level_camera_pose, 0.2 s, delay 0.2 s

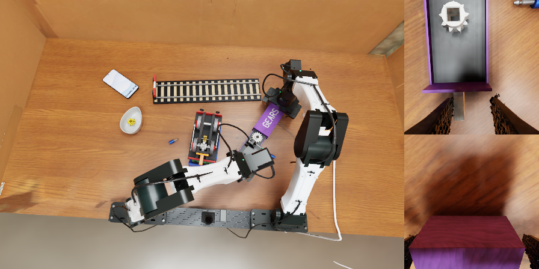R 322 874 397, 2 100 2, 82 0 -57, 93. L 164 864 162, 23 94 25, 80 -3 -60, 32. Camera 901, 1 95 31, 100 -1 0
R581718349502600502582500443093 L541716290523594525580497440032

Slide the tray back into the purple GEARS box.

R581718349502600502582500443061 L538718291519595526581500441000
